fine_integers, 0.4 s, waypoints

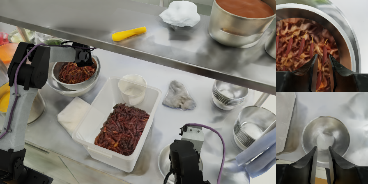R 242 -187 202, 80 14 -58, 18 -98 1, 21. L 597 395 102, 63 38 -68, 52 -85 1, 21. Camera -61 -153 872, 58 23 -78, 37 -93 0
24184,-18691,20232,-27175,-2555,-14080,2143,59661,39535,10235,-25924,-7359,-11427,2118

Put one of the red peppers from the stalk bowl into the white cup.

22082,-20217,20648,-27938,-2933,-12108,2237,59657,39538,10237,-25922,-7360,-11425,2172
